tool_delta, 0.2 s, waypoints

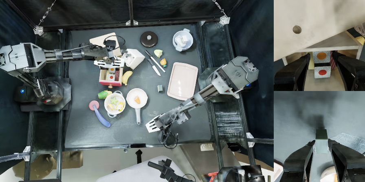R 112 935 50, 2 100 2, -92 2 -40, 21. L -146 913 343, 1 100 7, 100 0 -8, 42. Camera 981, -1 97 23, 100 1 0

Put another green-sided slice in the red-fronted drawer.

R478507451475504505479 L501500497500500500499
